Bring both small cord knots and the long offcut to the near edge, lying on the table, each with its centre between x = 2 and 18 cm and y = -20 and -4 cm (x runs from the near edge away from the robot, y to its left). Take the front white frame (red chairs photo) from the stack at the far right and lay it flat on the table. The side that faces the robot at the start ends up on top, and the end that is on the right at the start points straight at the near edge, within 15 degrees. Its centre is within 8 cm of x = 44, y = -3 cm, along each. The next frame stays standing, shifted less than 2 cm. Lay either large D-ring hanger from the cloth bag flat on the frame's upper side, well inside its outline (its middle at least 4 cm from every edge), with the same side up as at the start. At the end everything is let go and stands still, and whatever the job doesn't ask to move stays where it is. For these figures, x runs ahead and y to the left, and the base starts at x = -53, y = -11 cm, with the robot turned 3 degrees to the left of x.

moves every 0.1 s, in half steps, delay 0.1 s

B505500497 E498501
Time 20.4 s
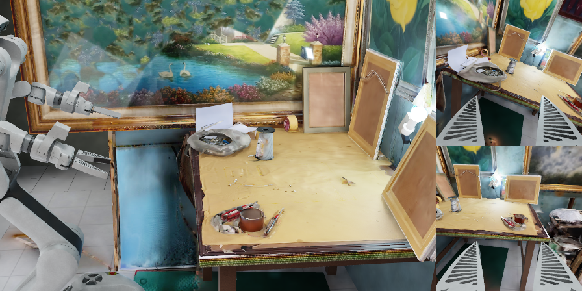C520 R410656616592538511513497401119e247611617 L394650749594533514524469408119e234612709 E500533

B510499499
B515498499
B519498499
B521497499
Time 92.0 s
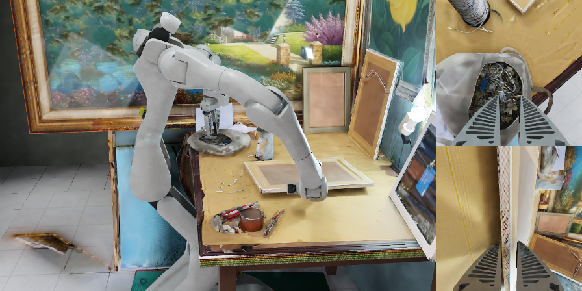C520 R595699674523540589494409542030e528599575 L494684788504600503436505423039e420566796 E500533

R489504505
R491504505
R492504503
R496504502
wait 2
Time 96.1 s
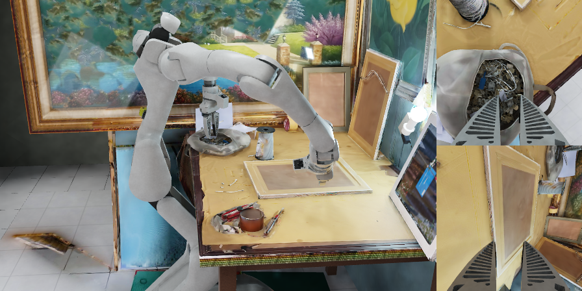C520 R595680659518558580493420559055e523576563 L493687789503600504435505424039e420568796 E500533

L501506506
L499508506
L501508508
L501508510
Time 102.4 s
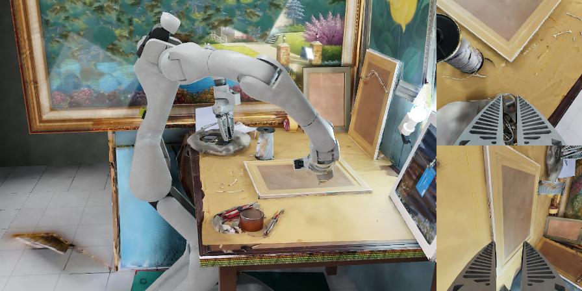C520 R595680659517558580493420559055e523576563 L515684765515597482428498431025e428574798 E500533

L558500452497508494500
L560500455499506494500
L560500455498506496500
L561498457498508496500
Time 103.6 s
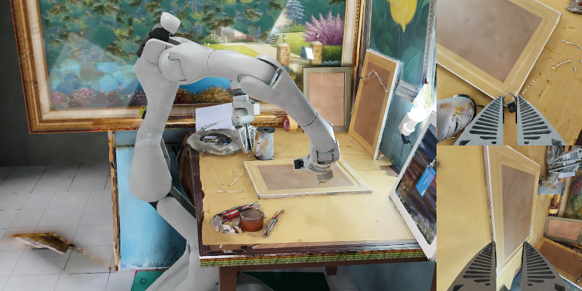C520 R595680659517558580493420559055e523576563 L535689743515596475421496439025e457575800 E500533

L539482492501502492500
L533486492501502494500
L531486492e516536504
L535484490501500494500e514544504
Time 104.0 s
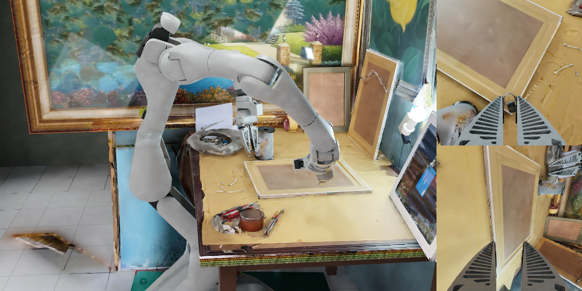C520 R595680659517558580493420559055e523576563 L540688742517596476420499440025e462578800 E500533

L520494480
L542496471500504496500
L555500458500508496500
L576488450497508492500
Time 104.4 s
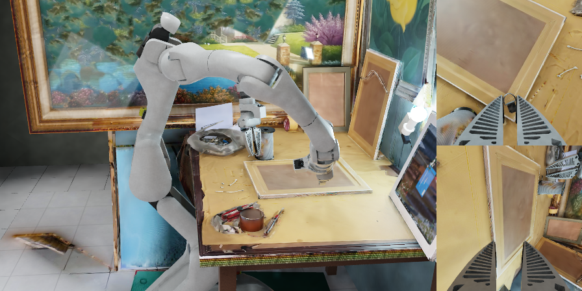C520 R595680659517558580493420559055e523576563 L543691736514596476418498443025e468587800 E500533

L569492458499506494500
L546496471
L538502482
L525518489
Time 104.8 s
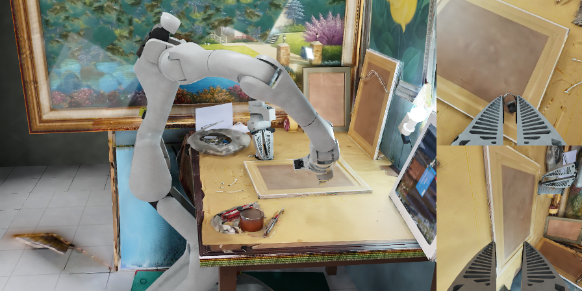C520 R595680659518558580493420559055e523576563 L552692730515596475416499445024e478593798 E500533

L519522490
L515510494
L510510497
L508514499e504490502
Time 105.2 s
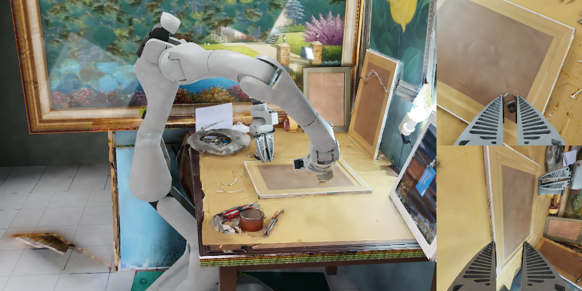C520 R595680659518558580493420559055e523576563 L553695729516596475417499445024e481595797 E500533

L504516498e504488502
L511504505
L508506503
L504506500
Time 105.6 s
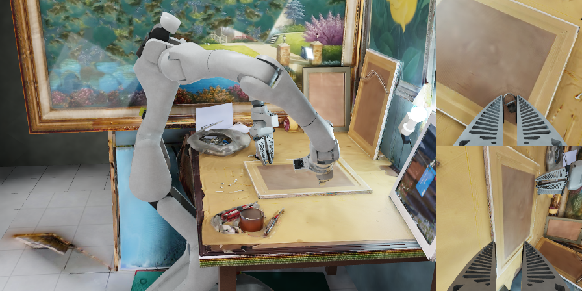C520 R595680659518558580493420559055e523576563 L553698728516596475417499445024e481594797 E500533

L504508500
L504510500
L502510500
L504506500e504488502
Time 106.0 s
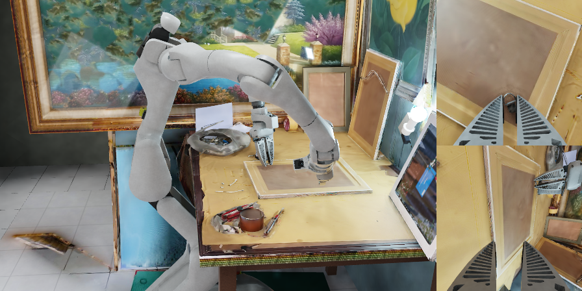C520 R595680659518558580493420559055e523576563 L553699728516596475417499445024e481594797 E500533

L504504500e504488502
L514492504
L508496501
L506498501
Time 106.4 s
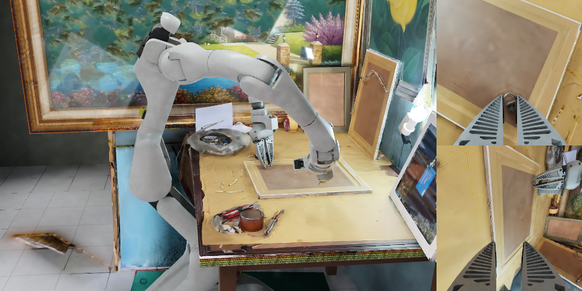C520 R595680659517558580493420559055e523576563 L553700728516596475416499445024e482593797 E500533

L506498501
hold
hold
hold
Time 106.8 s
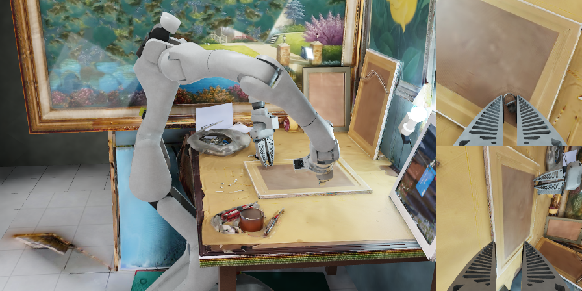C520 R595680659517558580493420559055e523576563 L554699728516595475417500445024e482593797 E500533

hold
L498502500500502500516
L496504500500504500516
L498492502500502500509
L496480502
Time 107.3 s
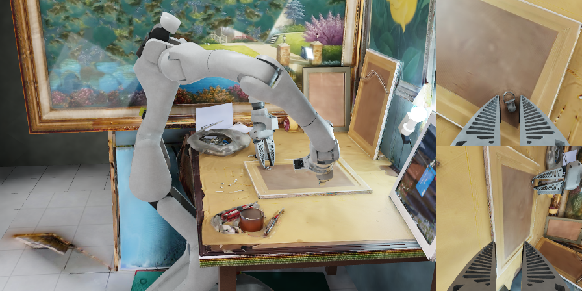C520 R595680659517558580493420559055e523576563 L554699728516595475416500446039e481592797 E500533

L493464505
L491454509
L492448513e489458509
L490446513e489456509
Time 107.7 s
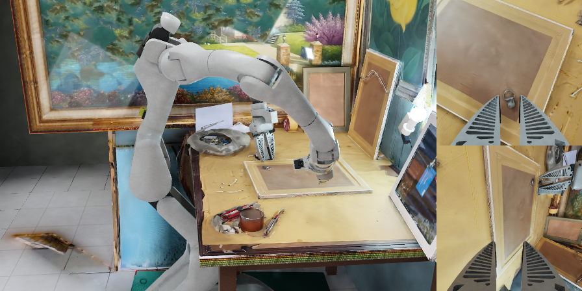C520 R595680659517558580493420559055e523576563 L552691729515595474416498446039e480587798 E500533

L502448516
L498454514
L495474507
L498492504
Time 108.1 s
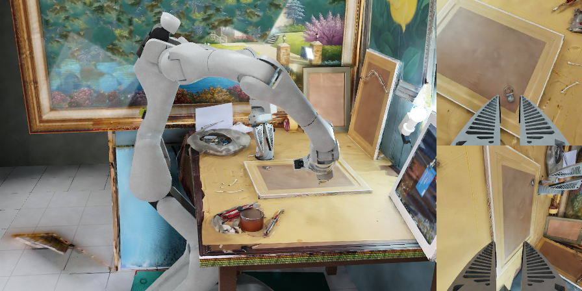C520 R595680659517558580493420559055e523576563 L552682731516595474416500446039e478582799 E500533

L496500502
L496500500
L496500500
L496500500
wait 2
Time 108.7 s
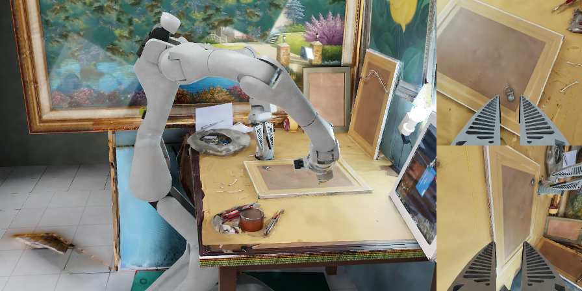C520 R595680659517558580493420559055e523576563 L552682731516595475416500446039e478581800 E500533

hold
hold
hold
hold
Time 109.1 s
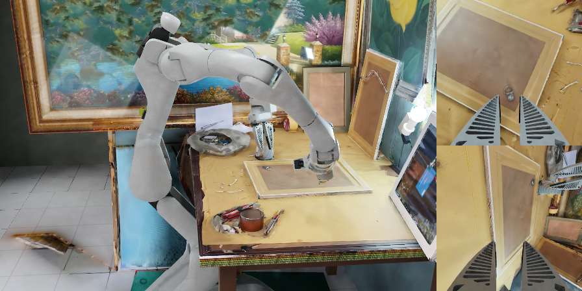C520 R595680659517558580493420559055e523576563 L552682731516595475416500446039e478581800 E500533

hold
hold
hold
hold
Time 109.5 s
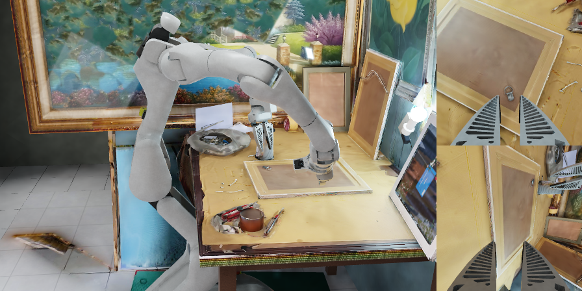C520 R595680659517558580493420559055e523576563 L552682731516595475416500446039e478581800 E500533

hold
hold
hold
hold
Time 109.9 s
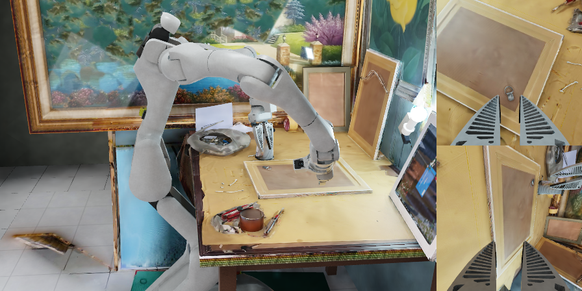C520 R595680659517558580493420559055e523576563 L552682731516595475416500446039e478581800 E500533

done
